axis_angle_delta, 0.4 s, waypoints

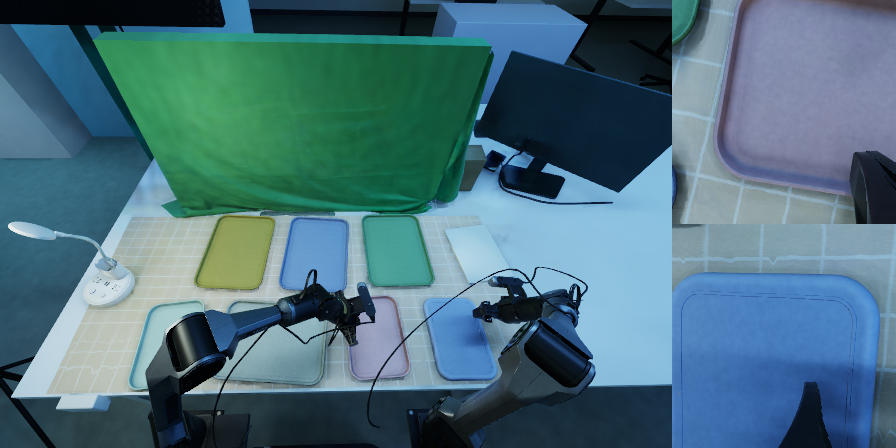R 279 -496 61, 29 23 -93, 5 -97 -23, 63. L 244 -109 77, 12 -44 -89, -97 -25 -1, 0. Camera -43 -36 870, 63 -2 -78, 0 -100 2

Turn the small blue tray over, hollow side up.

right position: 0.0 0.0 0.0; gripper: 6.3
left position: 1.5 -16.7 -1.4; rotation: -0.93 -0.32 0.15 14.6
